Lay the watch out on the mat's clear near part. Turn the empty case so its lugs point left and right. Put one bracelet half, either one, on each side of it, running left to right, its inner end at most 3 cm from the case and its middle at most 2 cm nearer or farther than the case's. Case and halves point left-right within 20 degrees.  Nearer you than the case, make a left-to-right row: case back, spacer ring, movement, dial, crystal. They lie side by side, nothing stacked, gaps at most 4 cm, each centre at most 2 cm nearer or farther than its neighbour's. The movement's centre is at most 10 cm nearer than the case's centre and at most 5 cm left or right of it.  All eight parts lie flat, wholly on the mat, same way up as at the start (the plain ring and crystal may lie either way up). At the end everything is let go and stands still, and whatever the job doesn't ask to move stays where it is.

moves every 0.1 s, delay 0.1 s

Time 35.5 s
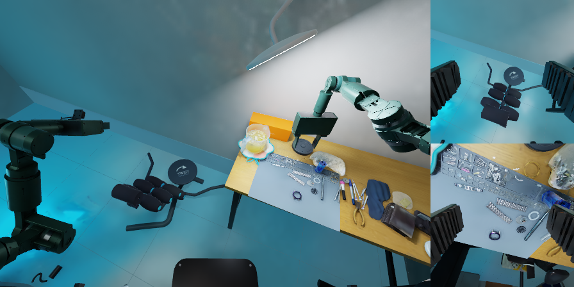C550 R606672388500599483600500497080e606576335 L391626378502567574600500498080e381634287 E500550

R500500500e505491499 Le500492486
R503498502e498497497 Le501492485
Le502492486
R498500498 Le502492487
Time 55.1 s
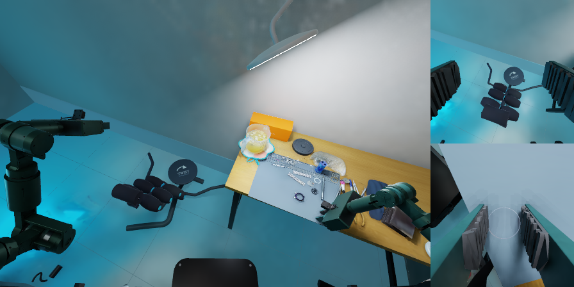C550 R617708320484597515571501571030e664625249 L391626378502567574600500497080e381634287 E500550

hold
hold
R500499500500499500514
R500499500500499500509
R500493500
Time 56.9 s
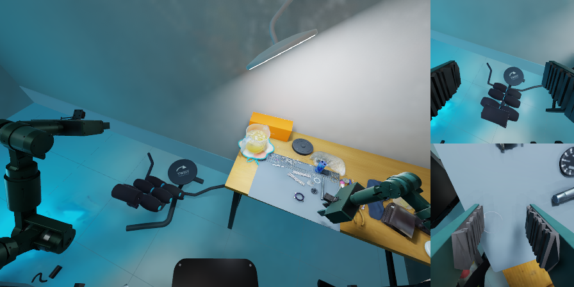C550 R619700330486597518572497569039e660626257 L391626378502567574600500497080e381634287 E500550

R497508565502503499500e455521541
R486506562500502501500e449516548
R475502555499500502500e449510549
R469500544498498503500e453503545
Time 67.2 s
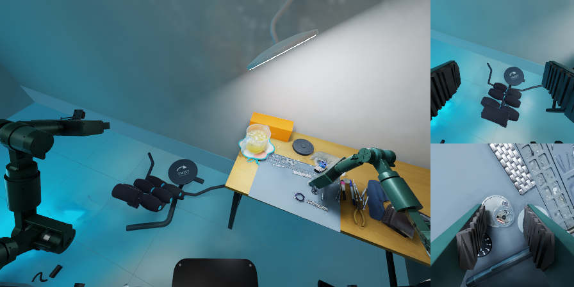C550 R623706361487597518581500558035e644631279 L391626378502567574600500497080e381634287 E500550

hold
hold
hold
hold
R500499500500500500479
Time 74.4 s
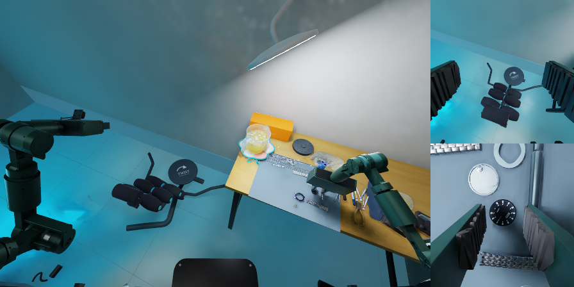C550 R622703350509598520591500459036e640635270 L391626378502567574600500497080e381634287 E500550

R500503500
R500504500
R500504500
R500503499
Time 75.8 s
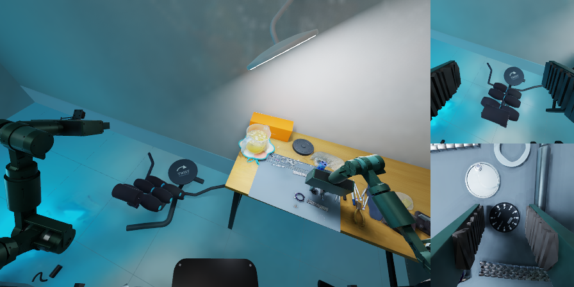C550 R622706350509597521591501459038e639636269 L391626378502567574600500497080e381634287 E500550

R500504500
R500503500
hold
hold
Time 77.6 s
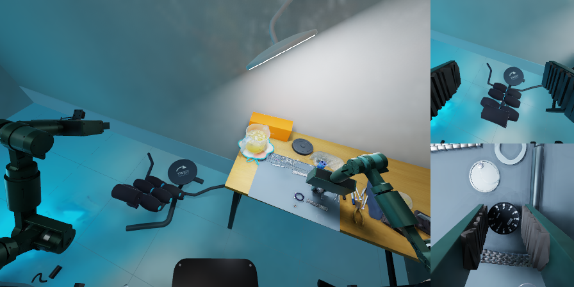C550 R621703349508598520591501459031e640636269 L391626378502567574600500497080e381634287 E500550

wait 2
R495500493e498502495
R482501475499499499490e491507481
R469501456e483512466
R464499446e479513456
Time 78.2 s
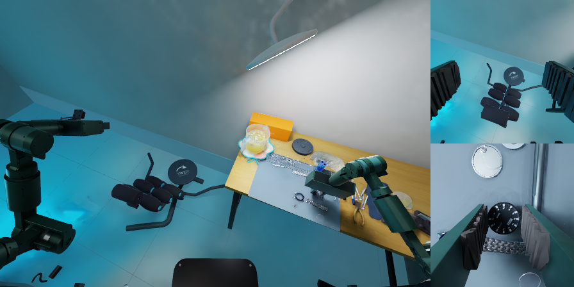C550 R617702343509597521591500460031e638637265 L391626378502567574600500497080e381634287 E500550

R469495450500500501490e481509458
R480495467e488505472
R492498487e495501489
R499499497
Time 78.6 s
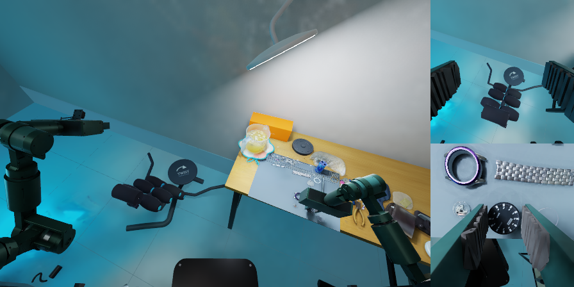C550 R606701326508598520592501460031e631641251 L391626378502567574600500497080e381634287 E500550

hold
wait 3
R500507501e496500497
R500519501e492502493
R499521499e492501492
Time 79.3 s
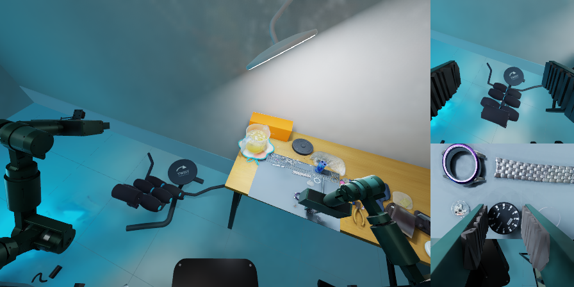C550 R606703326508597521591501459031e630641250 L391626378502567574600500497080e381634287 E500550

R500510498e496500496
R500502500
hold
hold
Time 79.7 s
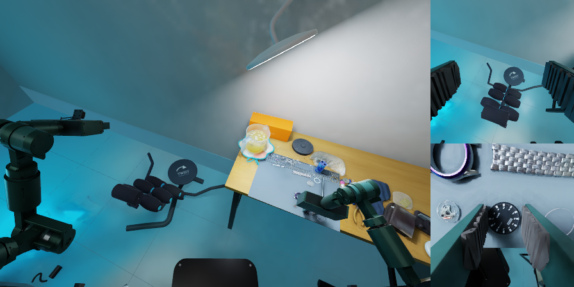C550 R606707326508598520591501459031e628642248 L391626378502567574600500497080e381634287 E500550

hold
R500499500500501500514
R500499500500501500509
R500493500
R500487500
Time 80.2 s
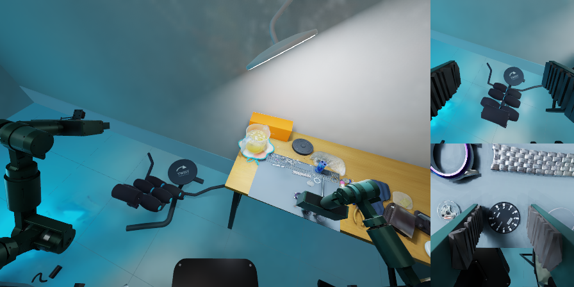C550 R606707326508598520591501459041e628642248 L391626378502567574600500497080e381634287 E500550

R500485500
R500485500
R500486500
R500486500
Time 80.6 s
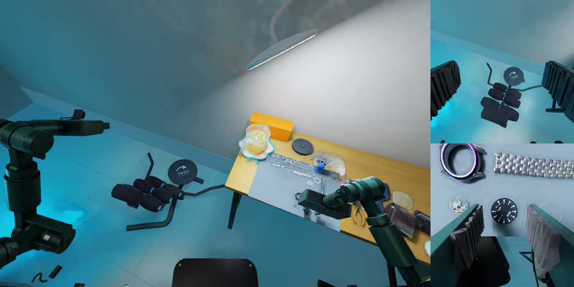C550 R605702325508598520591501459040e629642249 L391626378502567574600500497080e381634287 E500550

R501485500
R501491500e507498505
R500498500e506498503
hold
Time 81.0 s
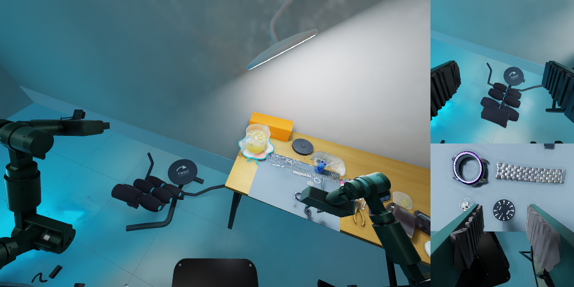C550 R605697326508598520591501459040e630641251 L391626378502567574600500497080e381634287 E500550

hold
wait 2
R502501505e500499504
R506505518500502500500e501498514
R512509535500504499500e501497528
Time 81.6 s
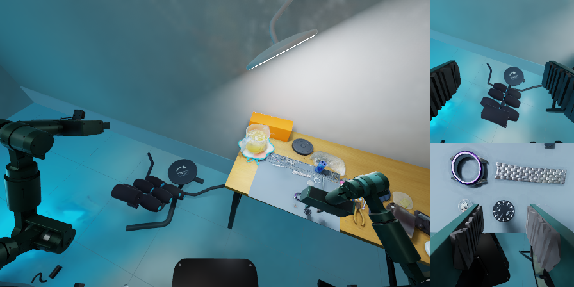C550 R606698327508598520591501458040e630641254 L391626378502567574600500497080e381634287 E500550

R518511547500506499500e501495538
R521510553501507500500e501492542
R522507553501508500500e501490542
R522505547500508500500e501488539
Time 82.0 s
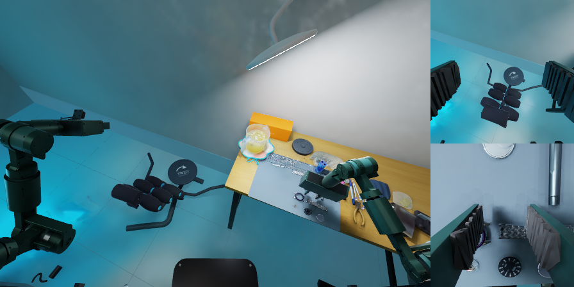C550 R615704349511598518586500449040e631638269 L391626378502567574600500497080e381634287 E500550

R518502537501506501500e501489531
R512500523501504501500e501493518
R504499509e500497508
R500499502
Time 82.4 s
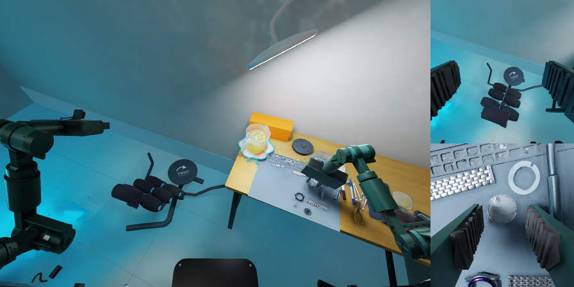C550 R620704359512598519583501444040e631635279 L391626378502567574600500497080e381634287 E500550

hold
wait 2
R500500502
R499502503
R499503501
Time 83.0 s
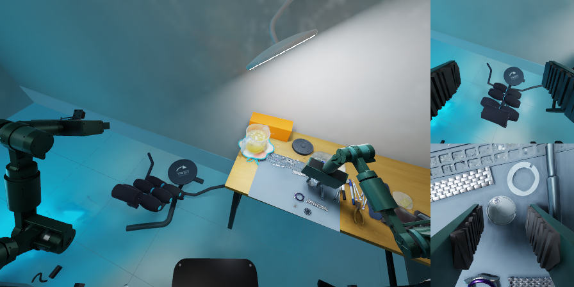C550 R620705360512598518582501443040e631635279 L391626378502567574600500497080e381634287 E500550

R500503500
R500504500
R500504500
R500503500
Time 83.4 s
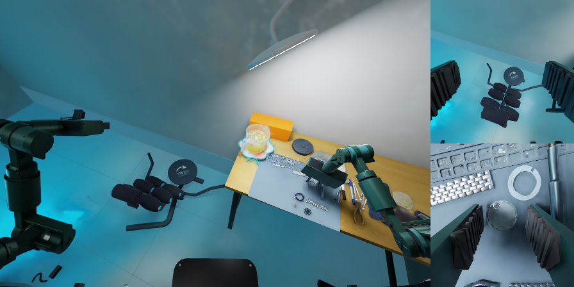C550 R621706360512598519582501443040e631635280 L391626378502567574600500497080e381634287 E500550

hold
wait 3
R499501499
R499503499
R498504499
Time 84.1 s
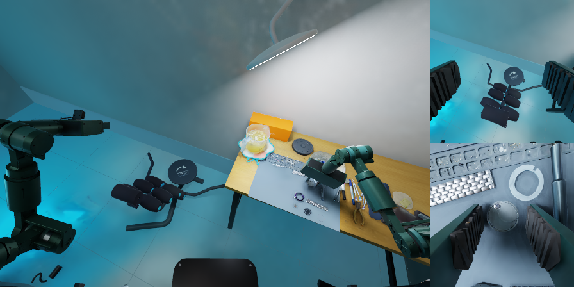C550 R620707361512597519582501443040e631635280 L391626378502567574600500497080e381634287 E500550

R499504499
R499502499
hold
hold
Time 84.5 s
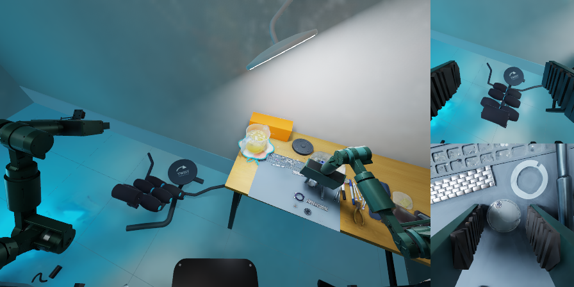C550 R620708360512597519582501443040e630635279 L391626378502567574600500497080e381634287 E500550

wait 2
R500500500500499500484
R500500500500499500484
R499500500500500500491
R499500501500500500492
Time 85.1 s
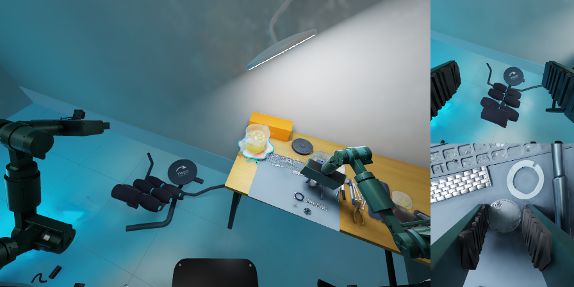C550 R620708360512597519582501443033e631635279 L391626378502567574600500497080e381634287 E500550

R499500501500500500492
R499493500
R499487501
R499486501
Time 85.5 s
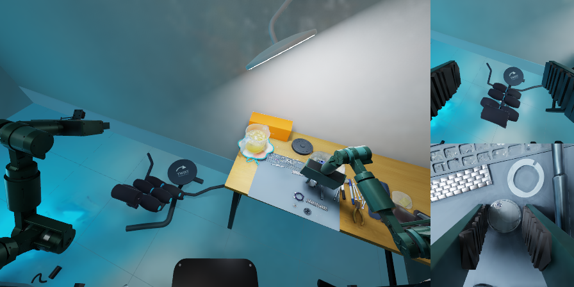C550 R620707360512598519582501443033e631635279 L391626378502567574600500497080e381634287 E500550

R500486500
R501485500
R500485501
R500488501
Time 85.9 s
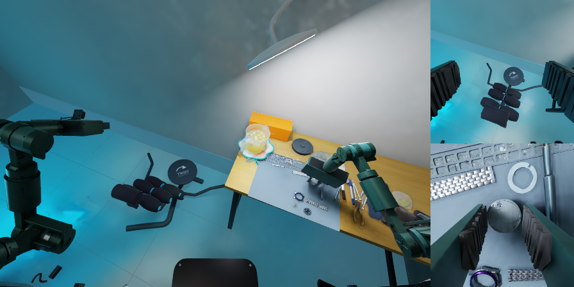C550 R619701359512598518583500444033e631635280 L391626378502567574600500497080e381634287 E500550

R500494501
hold
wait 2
R493501498500499500490e494502499
R474506492499495499490e479507493
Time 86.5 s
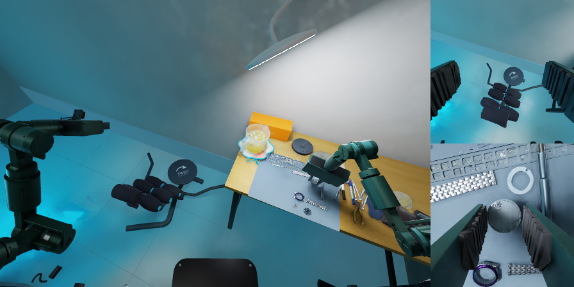C550 R620699359512597519583500444033e628636279 L391626378502567574600500497080e381634287 E500550

R451511484499492499490e460513487
R431511478499489500490e445514480
R422505475500488501490e437511477
R421497475500489501490e435506475
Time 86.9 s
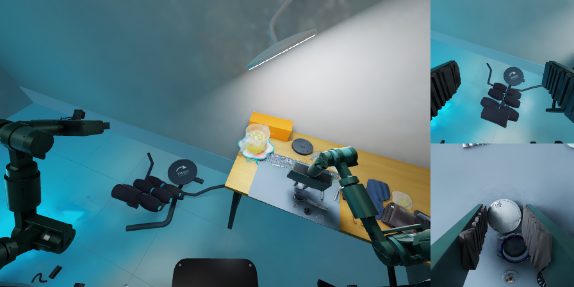C550 R598702353511597520589499454033e614639275 L391626378502567574600500497080e381634287 E500550

R429491478500491501490e439500478
R444489483501493501490e451497482
R466491490501496501490e470496488
R486496496e488498496
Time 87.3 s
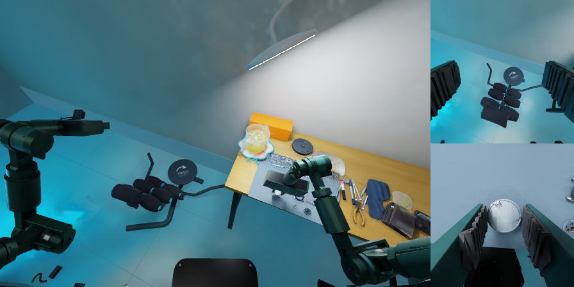C550 R572699345507597521594501466032e592640266 L391626378502567574600500497080e381634287 E500550

R497499499
hold
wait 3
R500508501e501500500
R500525501e503501498
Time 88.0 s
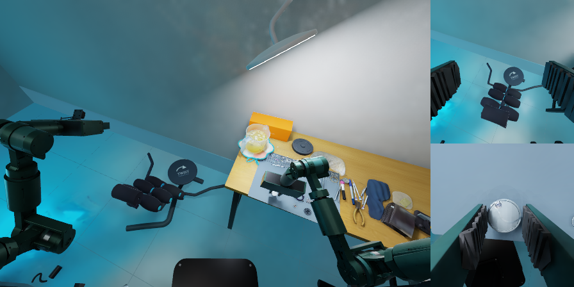C550 R570699344506597522594501466032e590640265 L391626378502567574600500497080e381634287 E500550

R500528499e503501497
R500514499e502500499
R500503500
hold
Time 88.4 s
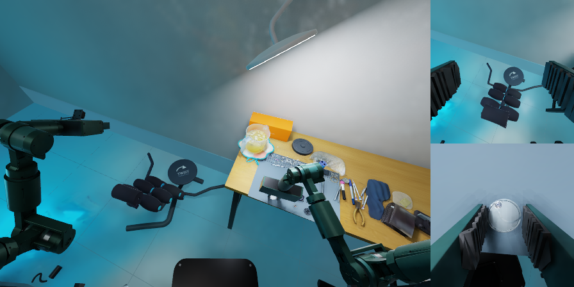C550 R570708343507598521594501467032e591640264 L391626378502567574600500497080e381634287 E500550

hold
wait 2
R499499501500500500514
R499499500500500500513
R500493500500500500507
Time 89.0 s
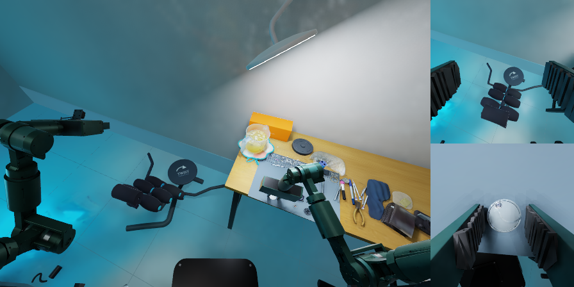C550 R570707344507598521594501467041e591640264 L391626378502567574600500497080e381634287 E500550

R500487500
R500486500
R500486500e505499506
R499485500e505499507
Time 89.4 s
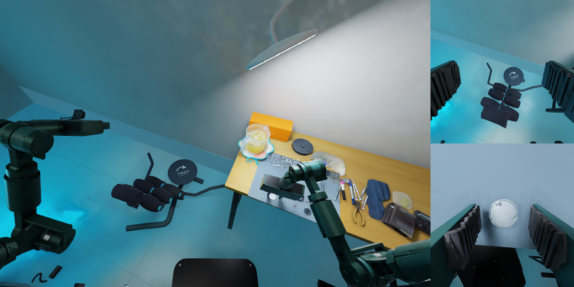C550 R570703343507598521594501466045e591640264 L391626378502567574600500497080e381634287 E500550

R500490501
R500490501
R500487500
R499485501
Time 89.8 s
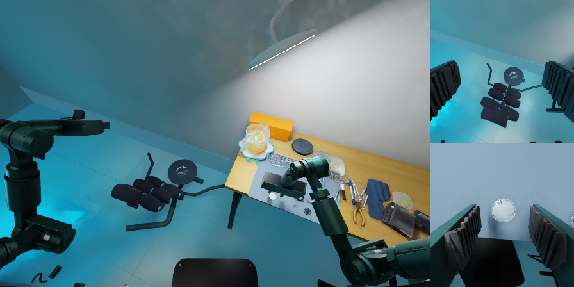C550 R570697344507598521594501466045e592640266 L391626378502567574600500497080e381634287 E500550

R500485500
R500485500
R499490501
R499496501
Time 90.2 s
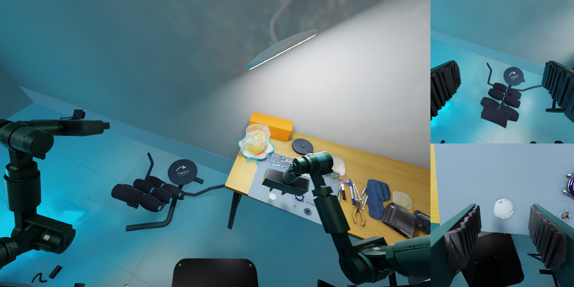C550 R570693344507597521594501466045e592640267 L391626378502567574600500497080e381634287 E500550

hold
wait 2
R506503502499499500500e506500503
R521512507499498499500e521502507
R542521514499497498500e540503512
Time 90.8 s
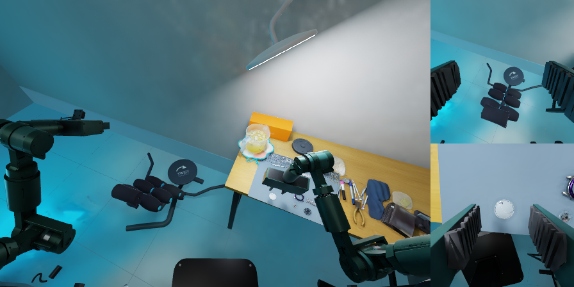C550 R572693344506598521595501467045e595640269 L391626378502567574600500497080e381634287 E500550

R561525520498497499500e556500516
R577522525e566495519
R585514528e570489519
R586504529501502500500e568483519
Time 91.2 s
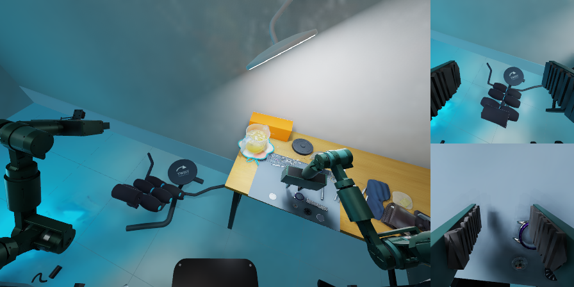C550 R603703355506598519596500471045e620638276 L391626378502567574600500497080e381634287 E500550

R578495528502503500500e559479516
R563490524502503500500e545481513
R538491515e527487508
R514496506e511494503
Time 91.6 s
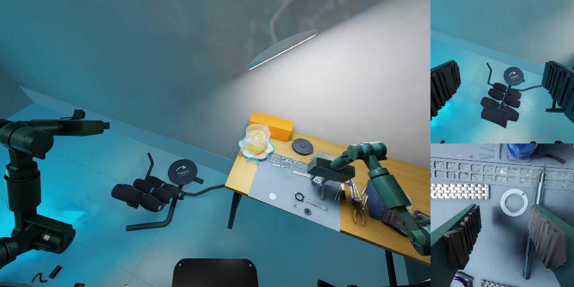C550 R628702363507598520594500467045e639632280 L391626378502567574600500497080e381634287 E500550

R503499502
hold
hold
hold
R497503501501500500461
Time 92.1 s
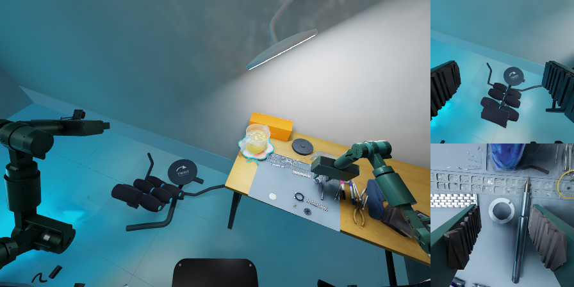C550 R630701364507598520594500467045e641631281 L391626378502567574600500497080e381634287 E500550

R495507502501500500461
R497510499500500500471
R500510497500500500482
R500506498500500500494
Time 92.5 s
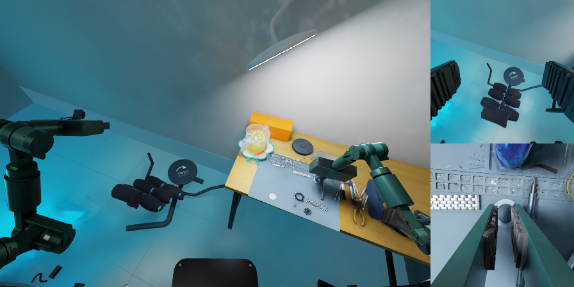C550 R629704365507597522594501467007e640632281 L391626378502567574600500497080e381634287 E500550

R500505499
R500505501
R500506500
R499505500
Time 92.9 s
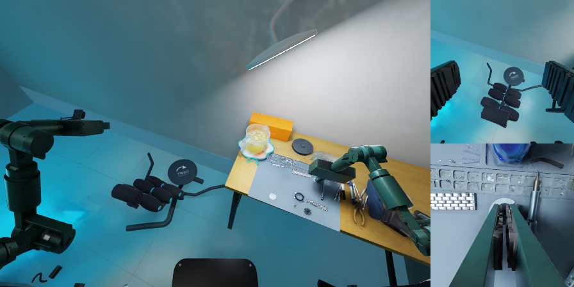C550 R629706364507597522594501467004e640632280 L391626378502567574600500497080e381634287 E500550

R499502500
hold
R498500499
R496500497
